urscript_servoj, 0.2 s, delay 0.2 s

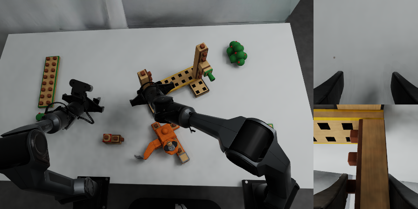R joints 56 120 -82 -58 25 -105, 364 95 112, 65 31 -70, -43 90 0, 43. L joints 13 99 -32 49 -15 -18, 358 339 46, 63 -9 -77, -30 -94 -13, 55. Camera -2 -2 869, 37 8 -93, 2 -100 -8
servoj([0.9690, 2.0933, -1.4237, -1.0122, 0.4380, -1.8254]) # right
rq_move(145) # right
servoj([0.2282, 1.7230, -0.5575, 0.8577, -0.2639, -0.3065]) # left
rq_move(114) # left

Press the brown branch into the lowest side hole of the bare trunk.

rq_move(255) # right
servoj([0.2046, 1.6482, -0.5333, 0.6304, -0.0346, -0.4015]) # left
rq_move(118) # left
